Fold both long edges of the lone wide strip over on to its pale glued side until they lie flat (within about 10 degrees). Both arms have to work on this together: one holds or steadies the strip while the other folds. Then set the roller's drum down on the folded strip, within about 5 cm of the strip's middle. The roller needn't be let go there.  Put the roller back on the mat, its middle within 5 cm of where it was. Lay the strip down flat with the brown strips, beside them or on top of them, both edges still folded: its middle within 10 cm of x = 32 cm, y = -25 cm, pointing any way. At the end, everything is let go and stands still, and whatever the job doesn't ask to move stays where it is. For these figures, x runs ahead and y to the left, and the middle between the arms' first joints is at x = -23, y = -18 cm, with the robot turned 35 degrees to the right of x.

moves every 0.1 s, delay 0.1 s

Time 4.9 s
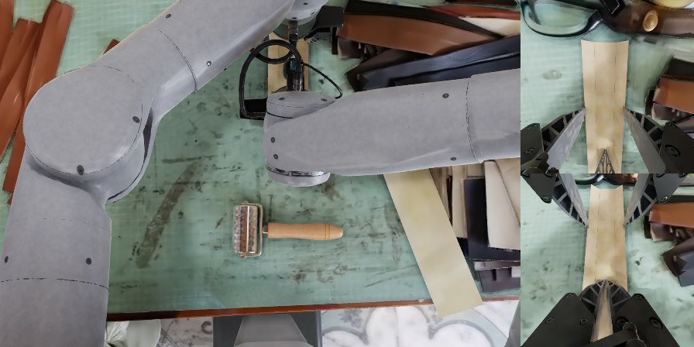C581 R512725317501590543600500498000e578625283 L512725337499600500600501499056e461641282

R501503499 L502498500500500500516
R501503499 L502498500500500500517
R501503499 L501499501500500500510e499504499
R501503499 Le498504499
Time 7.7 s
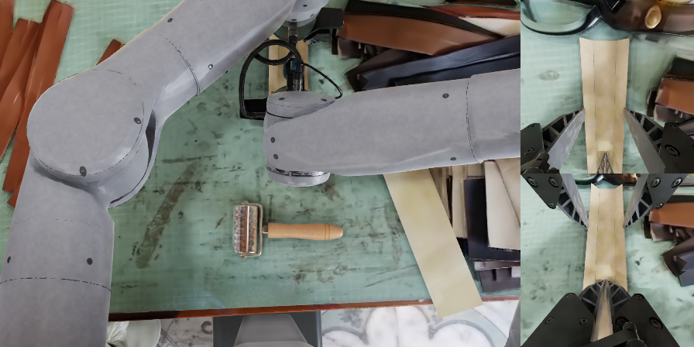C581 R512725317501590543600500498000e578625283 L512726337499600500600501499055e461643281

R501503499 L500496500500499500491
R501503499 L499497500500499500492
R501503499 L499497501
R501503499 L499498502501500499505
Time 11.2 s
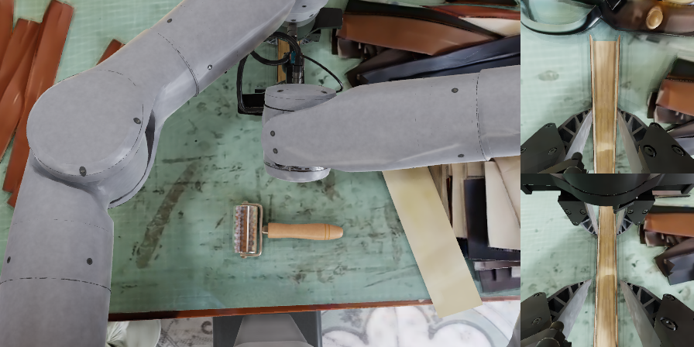C581 R511720317501590543600500497043e579622283 L512727337499600500600501500033e461643281

R500510499500500500487
R500507499500500500487
R501505500499500500482
R500505500499500500487
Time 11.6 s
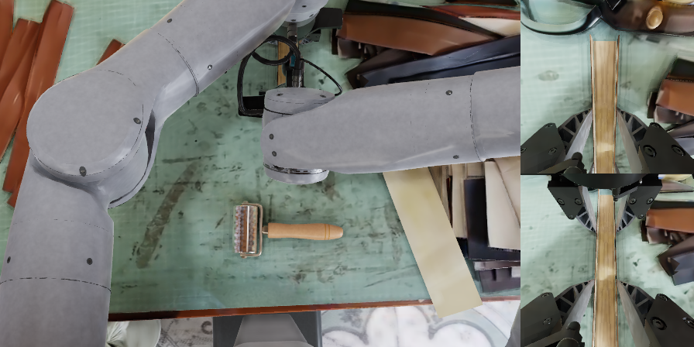C581 R511722317501590543600500497031e578624283 L512727337499600500600501500033e461643281

R500506500500500500484
R501507499500500499489
R502508499499500499493
R503509499
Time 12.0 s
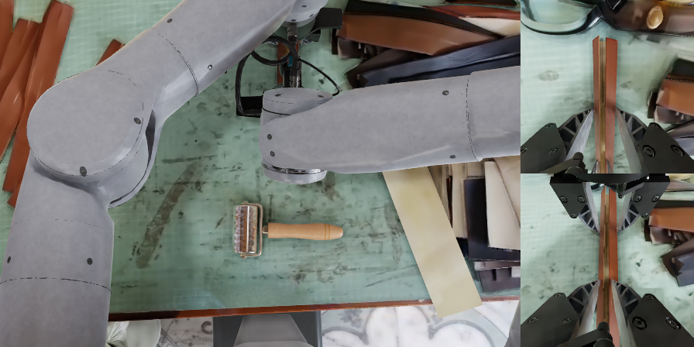C581 R511723317501590543600500497015e577624283 L512727337499600500600501500032e461643281

R503509499
R503508498
R502505498 L501500499500500500490
R501504498 L501500499500500500492
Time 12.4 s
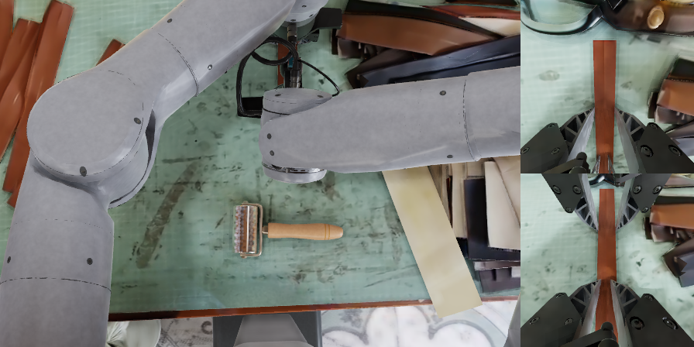C581 R511725317501591542600500497013e577625283 L512727337499600500600501500030e461643281

R501504498 L501500499500500500493
R501504499
R501504499
R501504498
R501504498
R501504498
R501504499
R501504499
R501504498
R501504498
R501504498
R501504499
R502504499
R502501498
R501498497
R502490492500499500500 L501500500500501499486
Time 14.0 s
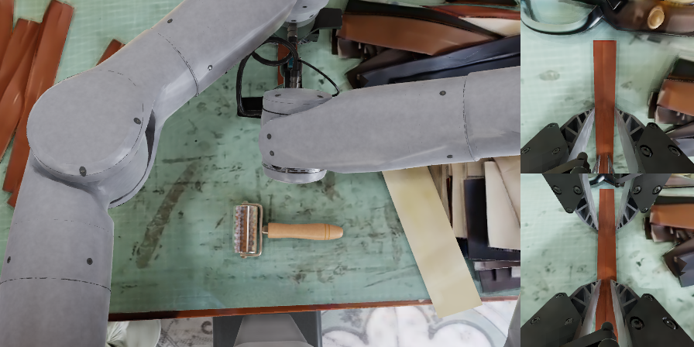C581 R511725317501591542600500497013e577625283 L512727337499600500600501500029e461643281

R502484489501498500500
R501482485502493502500
R501483482502488503500
R503489478503481503507
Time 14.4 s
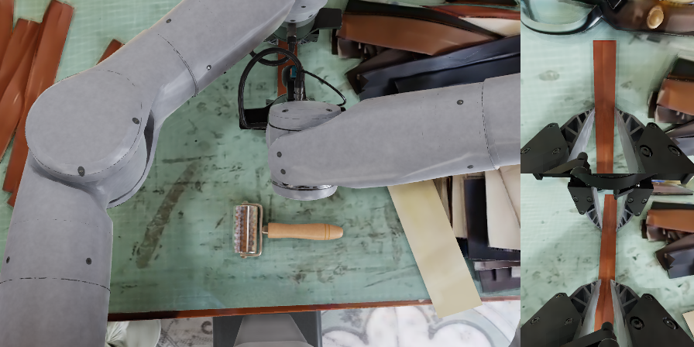C581 R511719311497590544600501505013e581621281 L512727337499600500600501499029e461643281

R503494477504477504507
R505498474504475504510
R506498475504474504506
R506499475504474504509
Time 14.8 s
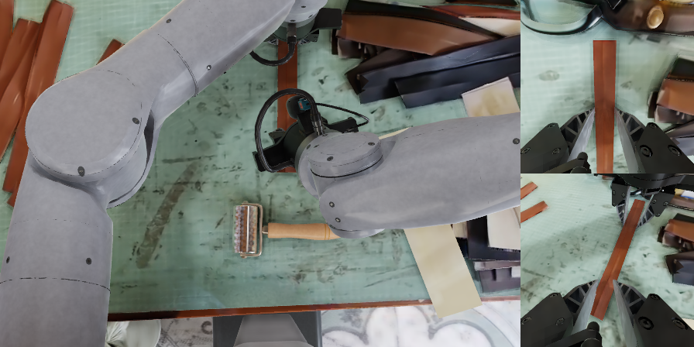C581 R511716302475586545591506540023e592617276 L512727337499600500600501499029e461643281

R506499477504474504506
R506499476504474504509e529497475
R507499477505475504506e528499474
R507500476504475505509
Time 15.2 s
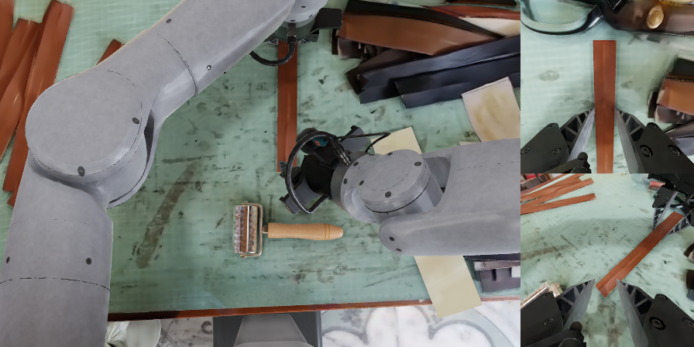C581 R511715292453580536567506574033e603614267 L512727337499600500600501499029e461643281

R506500476504475504507
R507499479504475503509
R506499479505474504506
R506500480505477504508
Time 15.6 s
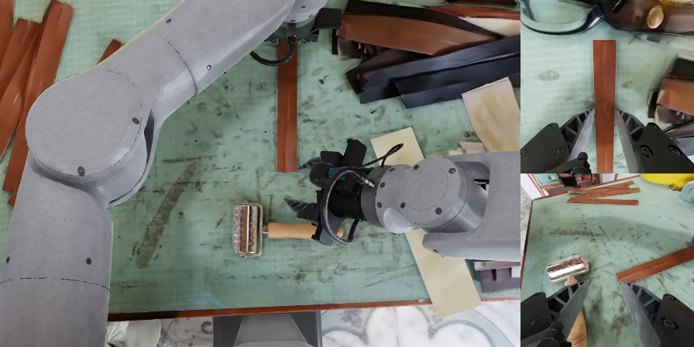C581 R512714281436574518532504595044e609612260 L512727337499600500600501499029e461643281

R506502476503480503505
R505503477502486502500e507504493
R505505478502491501500e508506492
R503504481500496500500
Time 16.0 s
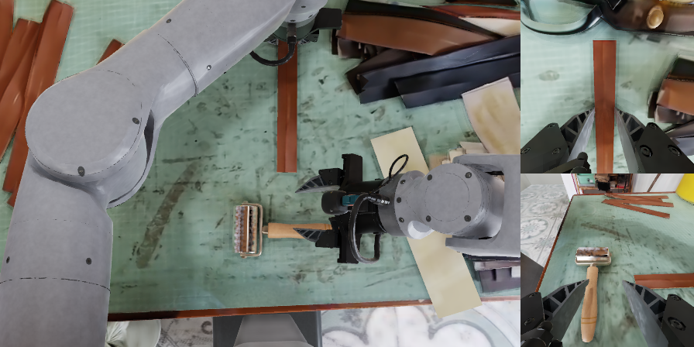C581 R514714272430571505506499600049e611611258 L512727337499600500600501499029e461643281

R502504484
R501502492
R501502496
R501502499
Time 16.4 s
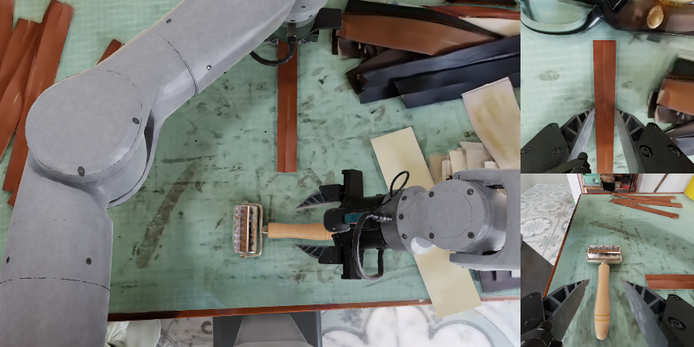C581 R514715267429571503503499600049e612612257 L512727337499600500600501499029e461643281

R501502499
R501501499
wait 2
R498504499
R495507498500499500500
R488512498
R484517499500498500500
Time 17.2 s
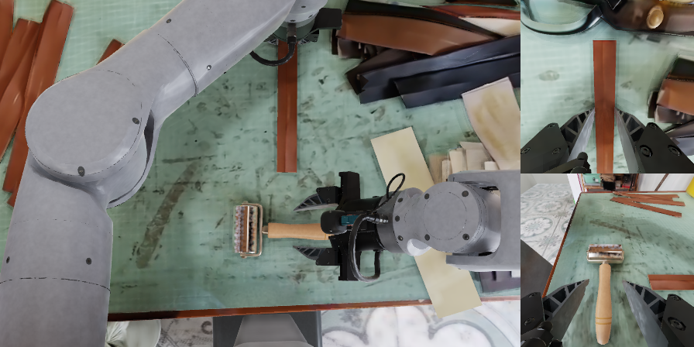C581 R513717267430571503503499600049e610614259 L512727337499600500600501499029e461643281

R483517497499498500491
R485516497499499500491
R489511498500499500490
R493507499500499500494
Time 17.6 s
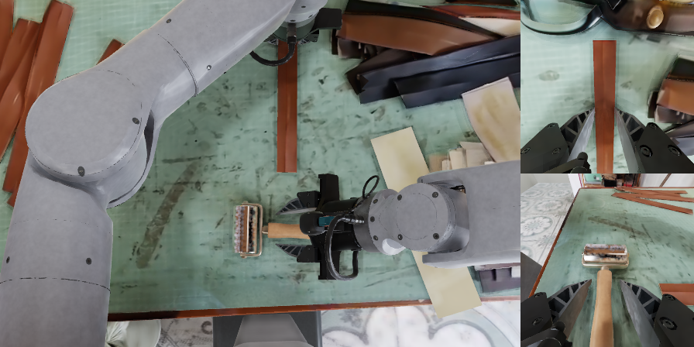C581 R507723266430571502502500600041e604619266 L512727337499600500600501499029e461643281

R497502500500500500461
R499500500500500500463
R499500500500500500478
R499500500500500501478
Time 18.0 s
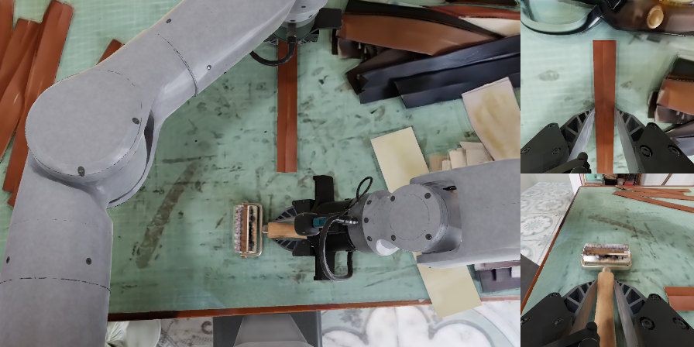C581 R506724266430571501501500600023e603620268 L512727337499600500600501499029e461643281

R500500500500500501478
R500494502
R500489504
R499484505
